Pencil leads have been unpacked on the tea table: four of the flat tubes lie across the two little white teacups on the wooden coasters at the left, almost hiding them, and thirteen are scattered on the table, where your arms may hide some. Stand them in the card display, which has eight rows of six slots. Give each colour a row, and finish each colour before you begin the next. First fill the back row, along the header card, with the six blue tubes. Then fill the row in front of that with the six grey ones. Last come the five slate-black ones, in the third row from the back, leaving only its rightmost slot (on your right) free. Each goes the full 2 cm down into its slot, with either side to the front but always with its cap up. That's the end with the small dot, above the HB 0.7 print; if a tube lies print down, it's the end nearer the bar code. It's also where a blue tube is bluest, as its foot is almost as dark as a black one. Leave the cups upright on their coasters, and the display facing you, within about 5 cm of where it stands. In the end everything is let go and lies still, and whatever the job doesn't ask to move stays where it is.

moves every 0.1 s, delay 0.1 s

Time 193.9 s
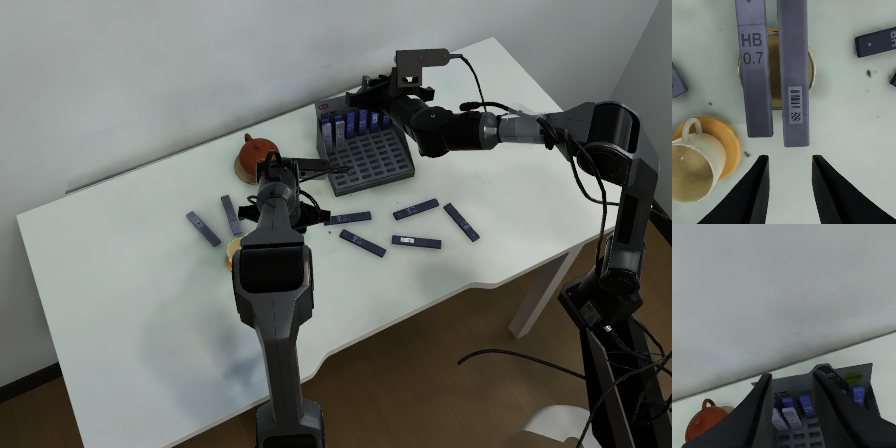C557 R518715465463537585593523530026 L479762411499599517600502494026

R502475495504500504500 L507508501
R502476495504500504500 L507508500
R502477495504500504500 L507508500
R501479496503500504500 L506506500
R500482497503500503500 L506504501501498498500
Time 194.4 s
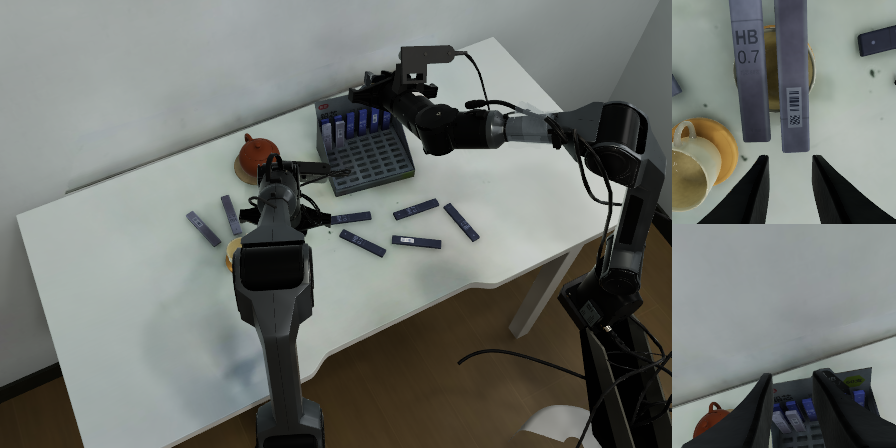C557 R519712464462535586592524531026 L479764411499599517600502494026

R500483497503500503500 L506503501501498498500
R499484497503500503500 L506502501
R499484497503500503500 L506502501
R499484497503500503500 L506502500
R500486498503500502500 L505502500
R500489499 L504501500
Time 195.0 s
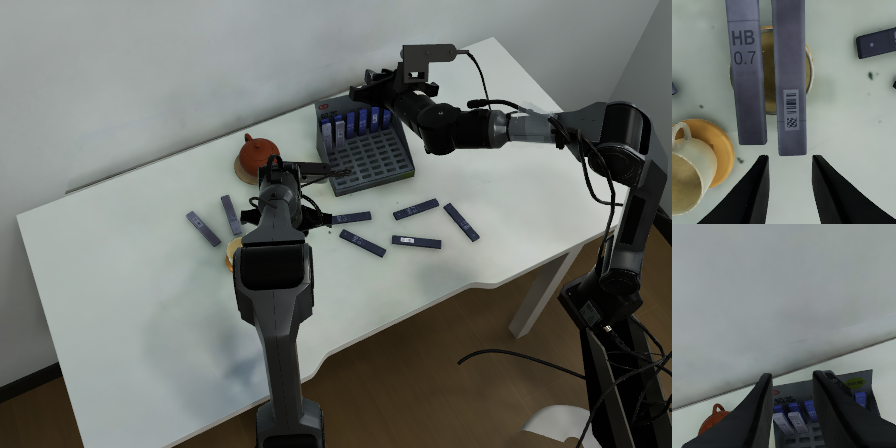C557 R519710464462534586592525531026 L480764411500598518600501495026

R499493500 L502500500
R499496501
R499498500
hold
hold
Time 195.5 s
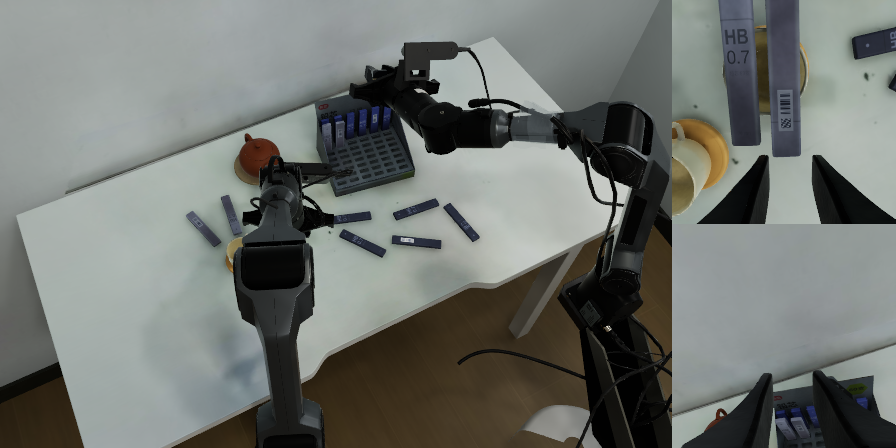C557 R519707463461532587591526531026 L480765411501598518600500496026

hold
L500506500500500500506
L500511499500500500506
L500510499
L500509500
L500508500
L500506501
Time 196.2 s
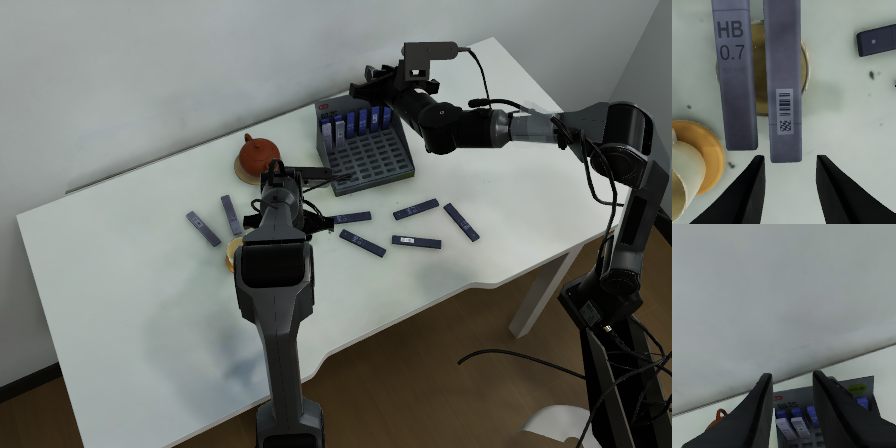C557 R519707463461532587591526531026 L480768411501598518600500496031

L500504500
L499502500500500500490
L499501500500500500490
L500501500500500500495
hold
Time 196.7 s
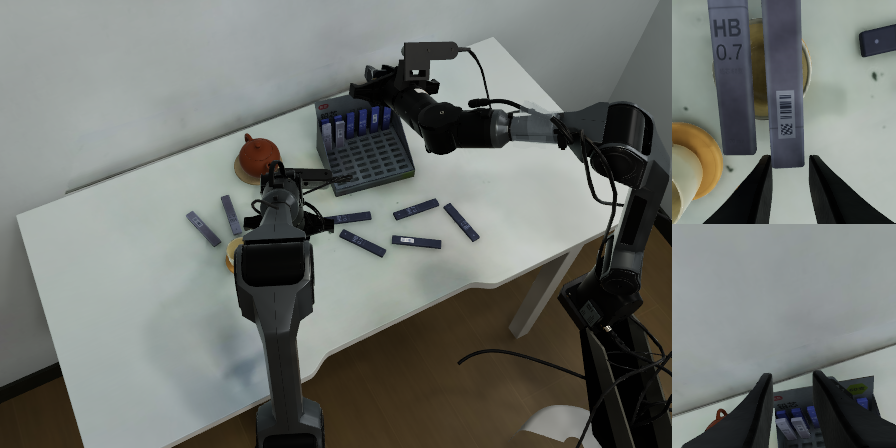C557 R519707463461532587591526531026 L480769411501598518600500496022

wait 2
L500500502
L500500505
L500499508
L500497511
L501496509
L501497507
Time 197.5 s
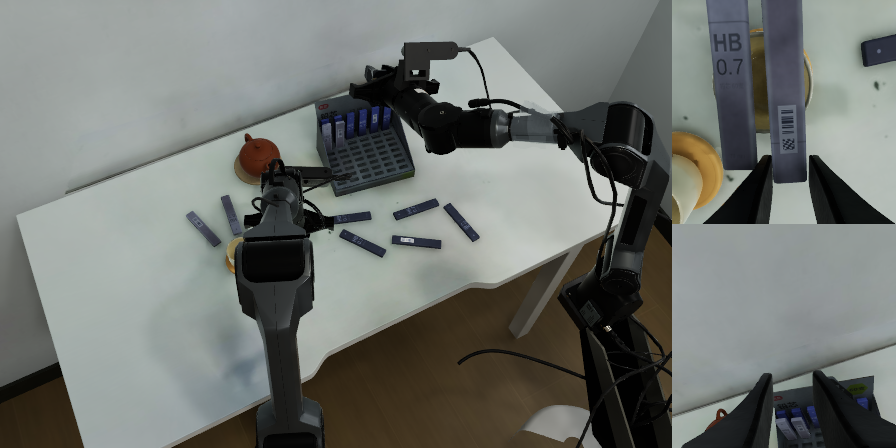C557 R519707463461532587591526531026 L480769413501598519600500496022

L501497506
L501497505
L501497503
L501497501
L500497500
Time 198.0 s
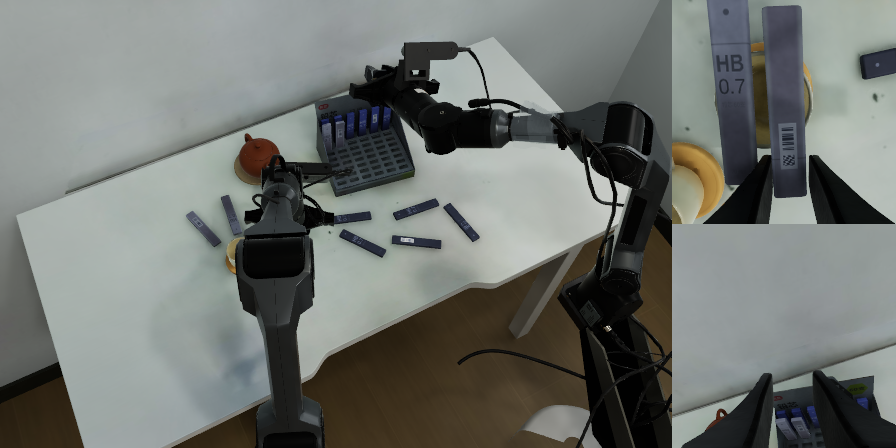C557 R519707463461532587591526531026 L480769415501598519600500496022

L500497500
L500498500
L500498500500500500488
L500499500500500500488
L500499500500500500493
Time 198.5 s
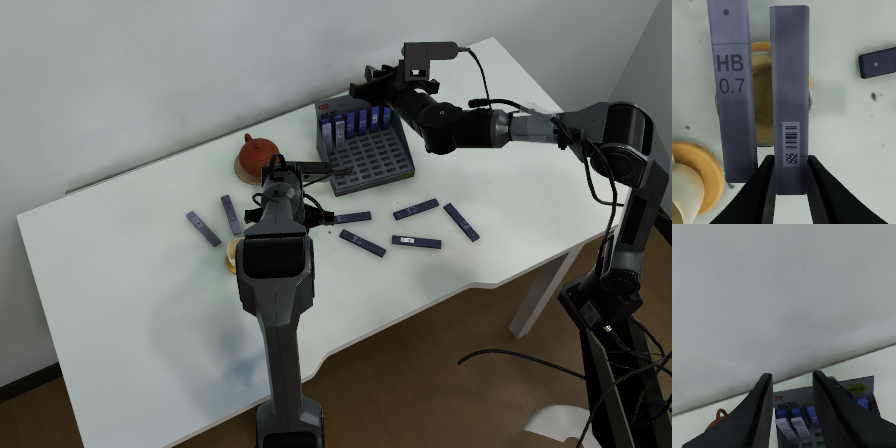C557 R519707463461532587591526531026 L481769415501598518600500496017

L500499501500500500493
L500499501500500500493
hold
hold
hold
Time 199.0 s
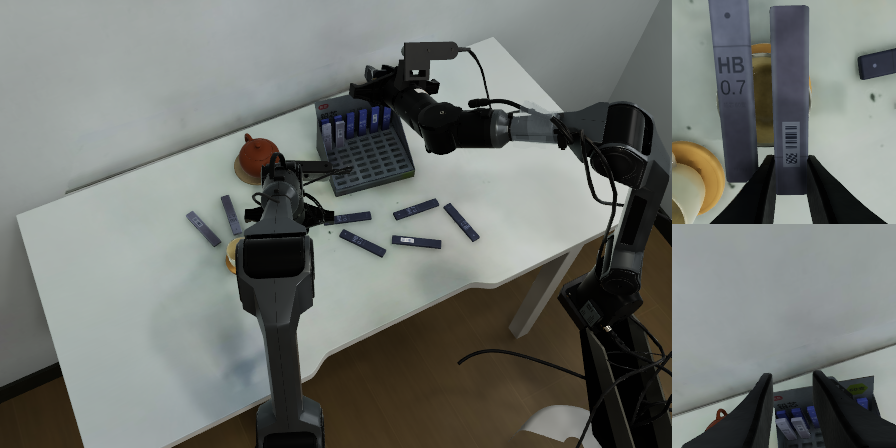C557 R519707463461532587591526531026 L481769415501598518600500496017

hold
L500492500
L500482500
L503478498500495500490
L507476496501490500490
L515483491500483500490
L521490487500479500490
